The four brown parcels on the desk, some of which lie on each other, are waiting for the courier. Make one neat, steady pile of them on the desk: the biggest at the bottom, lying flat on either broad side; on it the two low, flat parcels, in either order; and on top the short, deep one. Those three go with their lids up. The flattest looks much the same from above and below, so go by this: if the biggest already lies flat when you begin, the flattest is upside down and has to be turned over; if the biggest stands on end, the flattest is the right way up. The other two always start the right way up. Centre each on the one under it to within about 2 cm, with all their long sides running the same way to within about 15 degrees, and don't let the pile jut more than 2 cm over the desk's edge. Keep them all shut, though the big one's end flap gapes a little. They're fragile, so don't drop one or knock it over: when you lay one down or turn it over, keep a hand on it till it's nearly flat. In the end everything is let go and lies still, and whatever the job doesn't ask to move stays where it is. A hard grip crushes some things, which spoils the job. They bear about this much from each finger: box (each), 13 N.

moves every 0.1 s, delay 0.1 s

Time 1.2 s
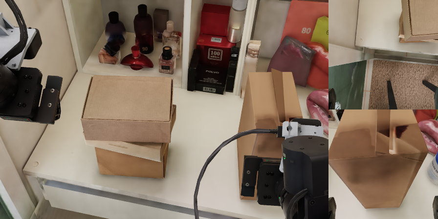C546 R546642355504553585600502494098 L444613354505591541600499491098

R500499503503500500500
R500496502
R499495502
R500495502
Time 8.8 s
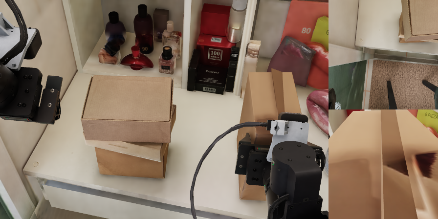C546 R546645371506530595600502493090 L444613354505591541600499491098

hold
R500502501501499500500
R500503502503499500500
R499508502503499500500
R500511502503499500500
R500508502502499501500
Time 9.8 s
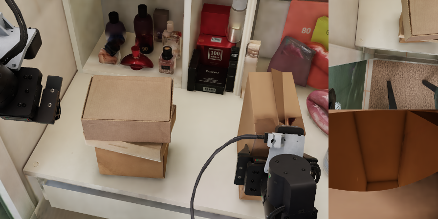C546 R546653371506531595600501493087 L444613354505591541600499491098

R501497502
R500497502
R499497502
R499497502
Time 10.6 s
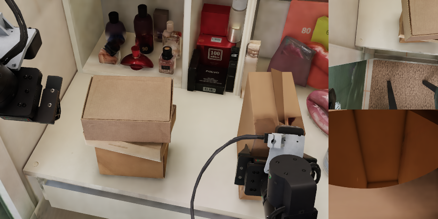C546 R546653371506531595600501494086 L444613354505591541600499491098

R500495501
R501495501
R501495501
R500495502
R500495502
R500495502
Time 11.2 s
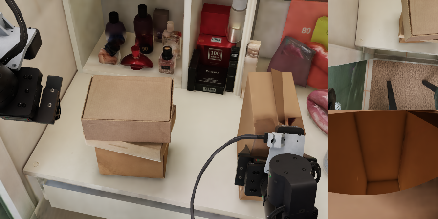C546 R546653371505532595600501494086 L444613354505591541600499491098

R500495502
R500495502
R500496501
R500496501
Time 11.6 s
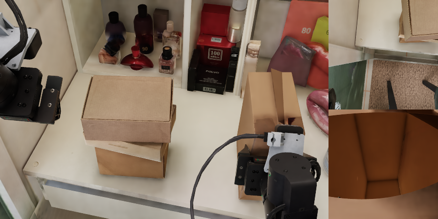C546 R546653371505532594600501494086 L444613354505591541600499491098

R500496501
R500496501502500500495
R500496501502500500495
R500496501
R500496501
R500496501
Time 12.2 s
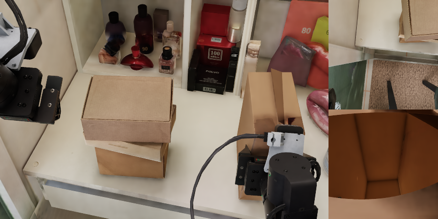C546 R546653371505532595600501494084 L444613354505591541600499491098

R500496501
R500496501
R500496501
R500496501
R499496501
R500497501
R500497501
R500498501
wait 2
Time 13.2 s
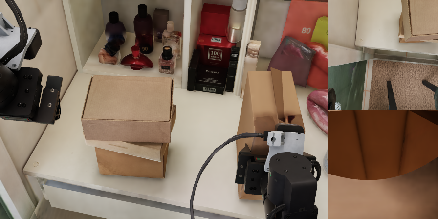C546 R546652371505531595600501494084 L444613354505591541600499491098

hold
hold
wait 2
R500502500499500500495
R500502500499500500508
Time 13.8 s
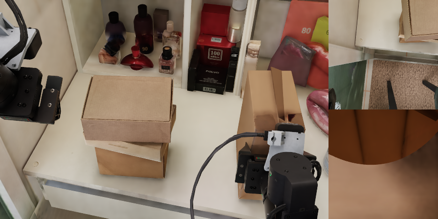C546 R546651371505530595600501494083 L444613354505591541600499491098

R500503499
R500504499498500500500
R501501498497500499500
R501497498496501499500
R500493498496501499500
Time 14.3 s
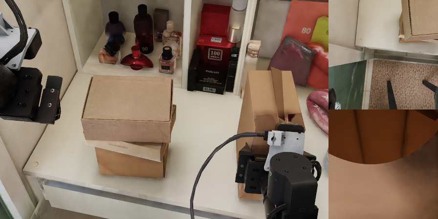C546 R546651371505531595600501494083 L444613354505591541600499491098

R500489498497501500500
R501491499500501500500
R501493500
R500495501
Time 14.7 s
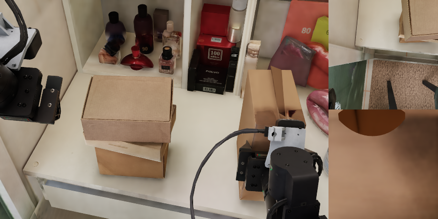C546 R546650371505532594600501494083 L444613354505591541600499491098

R501495501
R501495501
R501495501
R501495501
R500495501
R500495501
R501495500
R500497500
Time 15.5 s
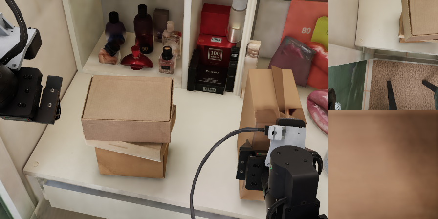C546 R546649371506532595600501494083 L444613354505591541600499491098

R500498499
hold
hold
hold
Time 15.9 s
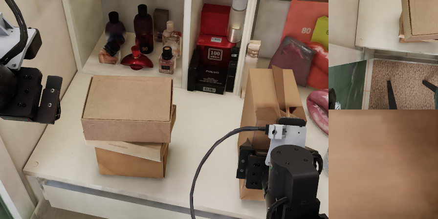C546 R546648371506532595600501493083 L444613354505591541600499491098

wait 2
R500502500499499496500 L506497509502502502500
R501503500498499492500 L513495518504504504500
R500503501496499485500 L527493526507513505500
R499503502495498480500 L536489530510520505500
